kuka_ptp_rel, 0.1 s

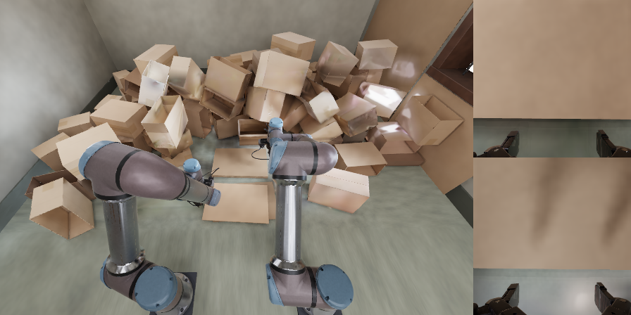R joints 86 -37 72 -125 -89 89, 768 -201 48, 0 0 -100, 100 -5 0, 87. L joints 69 -63 127 -154 -91 -107, 480 234 34, 0 0 -100, -100 7 0, 88. Camera -100 6 1046, 66 2 -75, -1 -100 -3

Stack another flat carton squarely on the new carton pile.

R: PTP_REL {A1 0.03, A2 -0.80, A3 1.87, A4 -1.02, A5 0.00, A6 0.04}
L: PTP_REL {A1 -0.04, A2 0.03, A3 -0.07, A4 0.01, A5 0.01, A6 -0.04}
